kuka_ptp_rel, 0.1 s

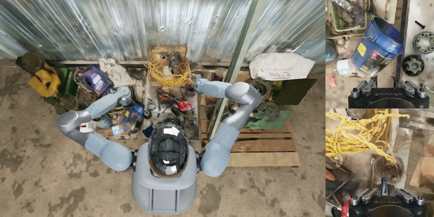R joints 55 63 -124 88 144 -19 16, 587 -215 178, 33 7 -94, 21 -98 0, 12. L joints -23 -28 70 -103 -155 40 -67, 411 282 162, -1 0 -100, 7 -100 0, 30. Camera -26 18 1388, 35 1 -94, 3 -100 0

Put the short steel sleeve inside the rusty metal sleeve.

R: PTP_REL {A1 -2.94, A2 1.29, A3 0.28, A4 -4.58, A5 -0.51, A6 -0.86, A7 -1.90}
R: GRIP(0.0)
